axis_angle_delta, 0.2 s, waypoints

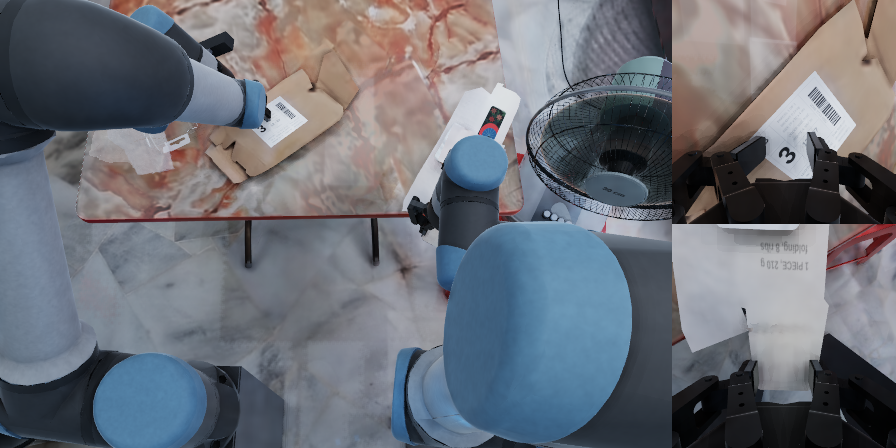R 303 -150 71, 3 -1 -100, -45 -89 0, 40. L 569 203 29, -1 -50 -87, 1 -87 50, 40. Camera -36 29 960, 37 0 -93, 2 -100 0

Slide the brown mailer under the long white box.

right position: 0.0 0.0 0.0; rotation: -0.42 0.82 -0.38 0.1; gripper: 0.0
left position: -2.1 -4.5 0.1; rotation: 0.18 -0.98 -0.04 0.1; gripper: 4.0
